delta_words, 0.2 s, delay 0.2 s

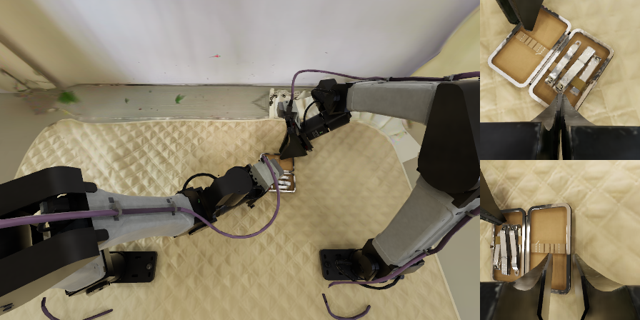R 135 535 249, -80 57 -19, 3 37 93, 22. L 76 538 152, 76 45 47, 53 -1 -85, 0. Camera 563, 1 92 39, 100 -1 0

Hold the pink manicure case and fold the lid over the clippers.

R left 1 up 44 near 24 tipnear 3 tipleft 1 close 1 L left 5 down 10 near 2 tipnear 1 tipleft 2
